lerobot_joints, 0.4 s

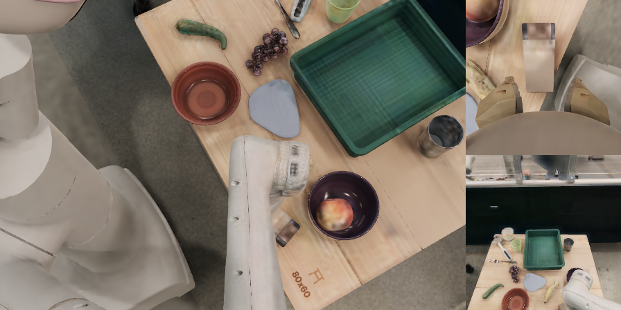R joints -57 55 93 113 -56 81 -52, 308 -152 84, 0 -1 -100, -95 -31 0, 82. Camera 147 -332 1156, 15 27 -95, 86 -51 -1
{"j1.pos": -56.6, "j2.pos": 54.8, "j3.pos": 93.2, "j4.pos": 112.8, "j5.pos": -55.9, "j6.pos": 81.0, "j7.pos": -51.7, "grip.pos": 58}

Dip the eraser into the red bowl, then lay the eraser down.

{"done": true}
